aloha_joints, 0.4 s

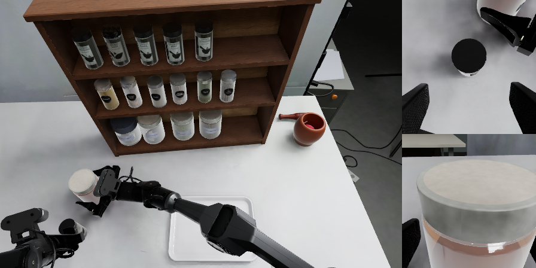R joints 64 167 -138 -55 -25 49, 339 351 61, 22 96 -16, 97 -22 0, 96. L joints 18 45 -28 7 51 -8, 169 359 142, 48 14 -87, 27 -96 -1, 74. Camera 9 -3 778, 58 -2 -81, -6 -100 -2
[0.319, 0.785, -0.484, 0.130, 0.885, -0.147, 0.74, 1.109, 2.917, -2.400, -0.968, -0.440, 0.850, 0.96]

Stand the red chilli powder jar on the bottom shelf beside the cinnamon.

[0.319, 0.785, -0.484, 0.130, 0.885, -0.147, 0.74, 1.111, 2.929, -2.429, -1.010, -0.405, 0.897, 0.81]
